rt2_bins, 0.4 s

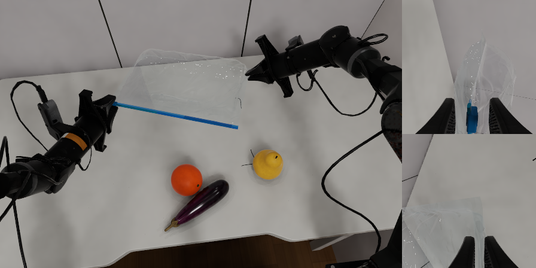R 501 -164 153, 36 62 -69, -55 -46 -70, 7. L 438 194 168, 86 -42 -29, 28 -7 96, 24. Camera 4 30 751, 49 -6 -87, -12 -99 0

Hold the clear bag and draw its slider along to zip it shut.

0 127 130 127 128 128 128 255 128 129 128 127 127 127 141
